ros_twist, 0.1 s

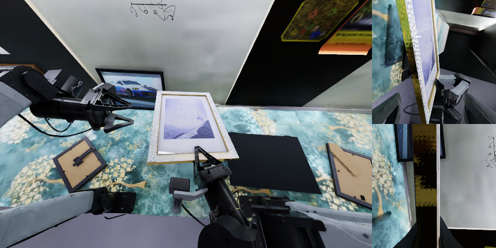R 146 -27 239, 90 37 -21, 27 -10 96, 15. L 245 179 276, 10 -95 -30, 20 -28 94, 67. Camera 64 1 553, 48 2 -88, 2 -100 -1

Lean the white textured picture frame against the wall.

right_twist: {linear: {x: 0.005, y: 0.002, z: 0.032}, angular: {x: 0.38, y: -0.07, z: -0.12}}
right_gripper: {position: 0.000}
left_twist: {linear: {x: 0.003, y: 0.003, z: 0.002}, angular: {x: 0.00, y: 0.00, z: 0.00}}
left_gripper: {position: 0.068}
